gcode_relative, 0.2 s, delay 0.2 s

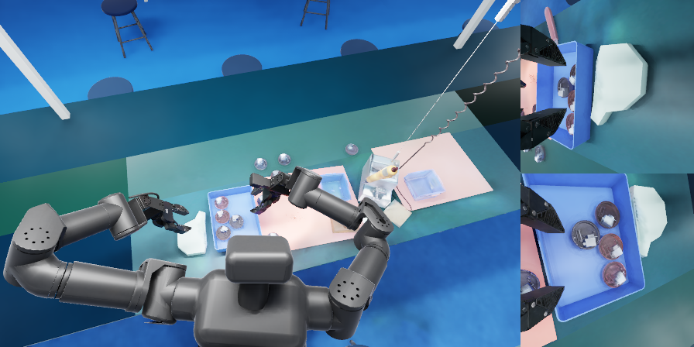R 438 40 107, -4 55 -84, 100 6 0, 74. L 306 286 164, 17 -47 -86, 94 35 0, 61. Camera -90 -11 1272, 50 2 -87, 8 -100 2

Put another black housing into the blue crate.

T1 G91 G1 X10.5 Y-11.6 Z-23.4 A-1.0 B-0.1 C1.2 S75.3
T2 G91 G1 X0.0 Y0.0 Z0.0 A0.0 B0.0 C0.0 S60.1
